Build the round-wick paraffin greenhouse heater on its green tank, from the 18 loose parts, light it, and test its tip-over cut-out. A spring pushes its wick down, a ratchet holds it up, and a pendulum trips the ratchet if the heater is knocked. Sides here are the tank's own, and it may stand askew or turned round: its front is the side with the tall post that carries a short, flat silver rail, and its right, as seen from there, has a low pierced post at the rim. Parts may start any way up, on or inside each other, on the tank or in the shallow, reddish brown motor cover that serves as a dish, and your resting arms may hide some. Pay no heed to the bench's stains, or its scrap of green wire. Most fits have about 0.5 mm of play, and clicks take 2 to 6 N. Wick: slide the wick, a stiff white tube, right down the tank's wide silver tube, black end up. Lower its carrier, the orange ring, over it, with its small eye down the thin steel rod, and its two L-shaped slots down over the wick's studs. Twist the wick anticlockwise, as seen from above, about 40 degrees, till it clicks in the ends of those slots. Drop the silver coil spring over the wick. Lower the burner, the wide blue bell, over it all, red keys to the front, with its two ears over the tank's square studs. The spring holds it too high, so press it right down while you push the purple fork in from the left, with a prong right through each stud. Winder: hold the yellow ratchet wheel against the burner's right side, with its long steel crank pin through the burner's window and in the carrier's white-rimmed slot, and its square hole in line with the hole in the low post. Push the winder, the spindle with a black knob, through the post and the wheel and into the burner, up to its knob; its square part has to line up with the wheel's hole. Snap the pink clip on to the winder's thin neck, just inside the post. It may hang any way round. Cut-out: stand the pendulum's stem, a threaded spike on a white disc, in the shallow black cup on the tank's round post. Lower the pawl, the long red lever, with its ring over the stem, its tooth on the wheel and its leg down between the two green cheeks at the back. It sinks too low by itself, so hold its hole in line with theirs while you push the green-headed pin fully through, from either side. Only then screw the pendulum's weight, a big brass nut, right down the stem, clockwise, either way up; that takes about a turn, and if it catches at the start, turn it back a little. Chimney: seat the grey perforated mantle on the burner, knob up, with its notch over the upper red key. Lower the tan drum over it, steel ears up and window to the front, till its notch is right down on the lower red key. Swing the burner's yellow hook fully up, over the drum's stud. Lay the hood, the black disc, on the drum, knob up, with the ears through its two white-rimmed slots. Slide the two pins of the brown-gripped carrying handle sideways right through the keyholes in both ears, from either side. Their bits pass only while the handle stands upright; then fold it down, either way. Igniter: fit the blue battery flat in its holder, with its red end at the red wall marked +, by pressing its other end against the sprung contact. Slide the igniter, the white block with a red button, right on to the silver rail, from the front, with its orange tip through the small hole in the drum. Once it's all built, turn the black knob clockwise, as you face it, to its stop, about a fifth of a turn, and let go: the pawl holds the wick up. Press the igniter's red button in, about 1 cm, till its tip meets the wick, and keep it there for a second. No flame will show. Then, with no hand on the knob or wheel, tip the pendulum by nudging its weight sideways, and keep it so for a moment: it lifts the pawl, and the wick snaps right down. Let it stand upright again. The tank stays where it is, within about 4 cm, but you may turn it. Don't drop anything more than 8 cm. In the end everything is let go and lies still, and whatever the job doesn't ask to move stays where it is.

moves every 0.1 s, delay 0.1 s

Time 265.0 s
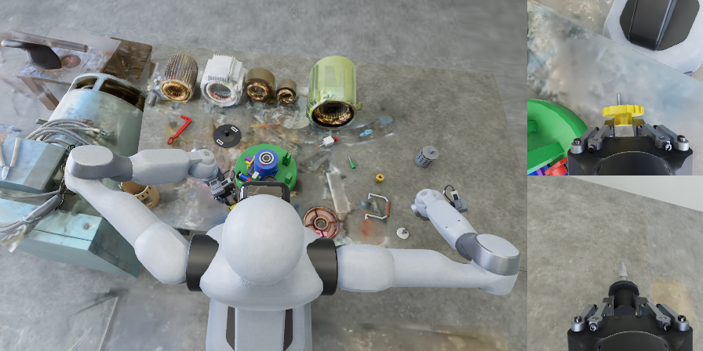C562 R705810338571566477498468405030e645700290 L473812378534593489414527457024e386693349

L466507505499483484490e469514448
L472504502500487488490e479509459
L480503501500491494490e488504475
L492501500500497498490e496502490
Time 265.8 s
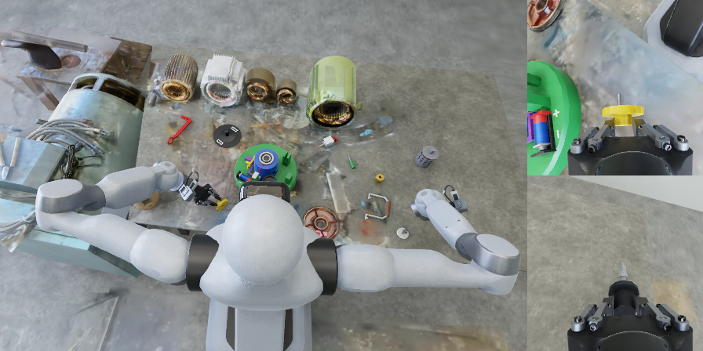C562 R705810338571566477498468405030e645700290 L460816379556583500434544439024e373699328

L499503500
L499506500501500500490
L500506500
L501505499
L501505500
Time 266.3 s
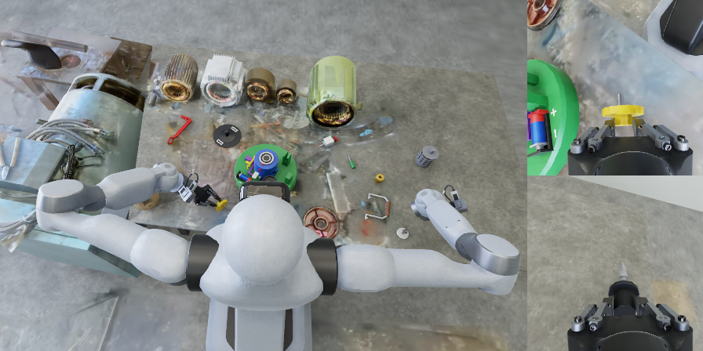C562 R705810338571566477498468405030e645700290 L460817379556583500434544439024e373699328

L500505500
L500504500
L500504500
L500504499
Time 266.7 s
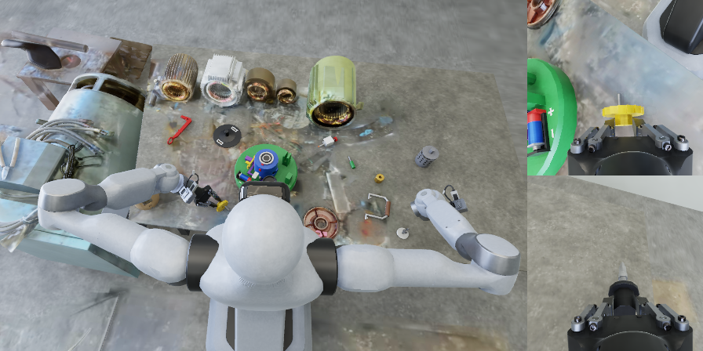C562 R705810338571566477498468405030e645700290 L460819379556583500434545439024e373700329

L500504499
L500500500
hold
hold
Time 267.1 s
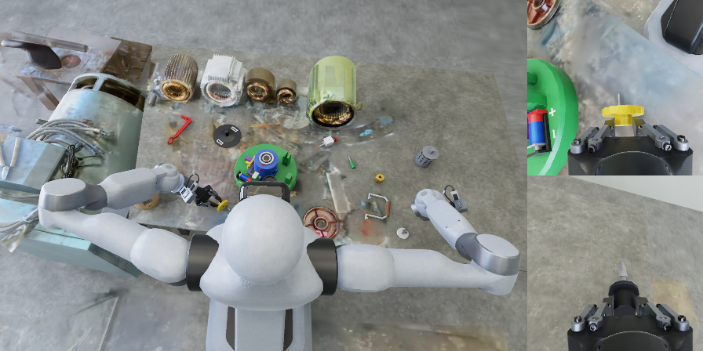C562 R705810338571566477498468405030e645700290 L461819379556583500434545439024e374700329

hold
L500500500500500500519
L500500500500500499519
L500500500500500499515
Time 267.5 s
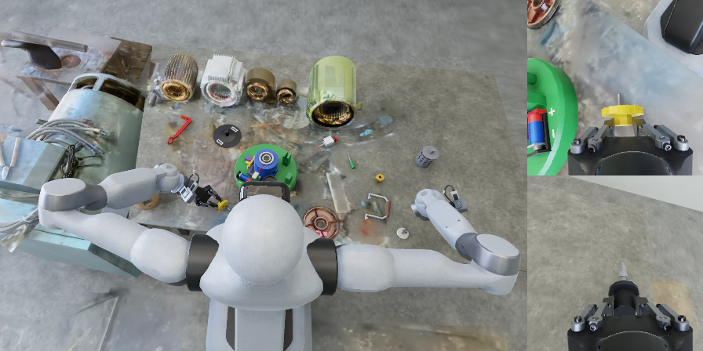C562 R705810338571566477498468405030e645700290 L461819379556583500434545439032e374700329

hold
hold
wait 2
L491486500
L481472499
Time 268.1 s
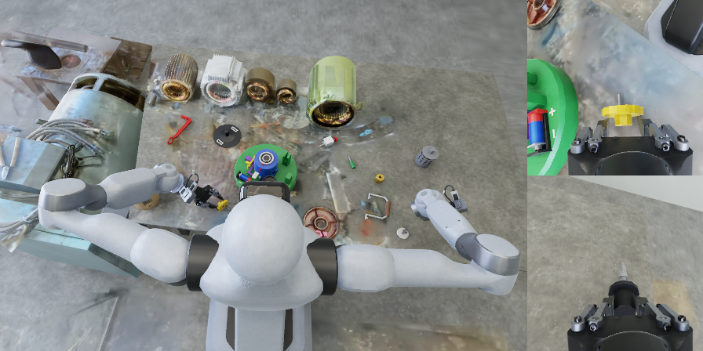C562 R705810338571566477498468405030e645700290 L460818379556583500434545439041e373700328

L487478503
L499491504
L502498500
L502498500
